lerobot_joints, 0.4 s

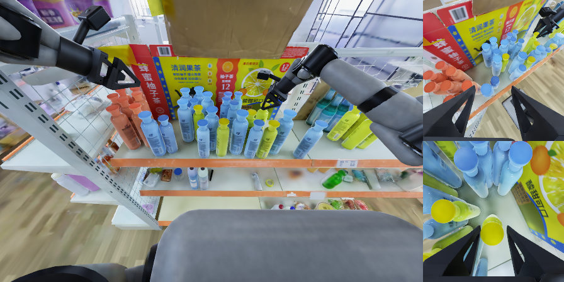R joints -48 45 -28 -104 2 59 -74, 592 -173 177, 20 40 -89, 90 -44 1, 50. L joints -96 98 -74 -116 79 36 -32, 440 288 344, 63 -44 -64, -57 -82 0, 69. Torso joints 704. Base. Camera 66 60 494, 69 0 -72, 1 -100 0
{"right_j1.pos": -47.8, "right_j2.pos": 44.9, "right_j3.pos": -28.2, "right_j4.pos": -104.1, "right_j5.pos": 2.3, "right_j6.pos": 58.5, "right_j7.pos": -74.4, "right_grip.pos": 55, "left_j1.pos": -95.5, "left_j2.pos": 97.9, "left_j3.pos": -74.0, "left_j4.pos": -115.9, "left_j5.pos": 79.2, "left_j6.pos": 35.8, "left_j7.pos": -31.9, "left_grip.pos": 77, "t1.pos": 704.0, "forward.pos": 0.0, "left.pos": 0.0, "turn_left.pos": 0.0}

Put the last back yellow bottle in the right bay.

{"right_j1.pos": -47.7, "right_j2.pos": 44.7, "right_j3.pos": -28.2, "right_j4.pos": -103.7, "right_j5.pos": 2.1, "right_j6.pos": 58.7, "right_j7.pos": -74.3, "right_grip.pos": 0, "left_j1.pos": -95.5, "left_j2.pos": 97.9, "left_j3.pos": -74.0, "left_j4.pos": -115.9, "left_j5.pos": 79.2, "left_j6.pos": 35.8, "left_j7.pos": -31.9, "left_grip.pos": 78, "t1.pos": 704.0, "forward.pos": 0.0, "left.pos": 0.0, "turn_left.pos": 0.0}
